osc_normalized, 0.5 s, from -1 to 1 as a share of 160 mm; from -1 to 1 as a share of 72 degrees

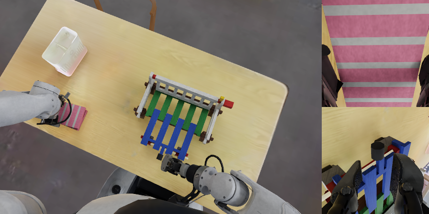R 208 18 102, -2 71 -71, -3 71 71, 35. L 221 507 22, -4 26 -97, 99 14 0, 97. Camera 204 42 920, 22 9 -97, 39 -92 0

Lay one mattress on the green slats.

[0.000, 0.000, 0.000, 0.000, 0.000, 0.000, 0.41, -0.010, -0.006, 0.062, 0.000, 0.000, 0.000, 0.06]
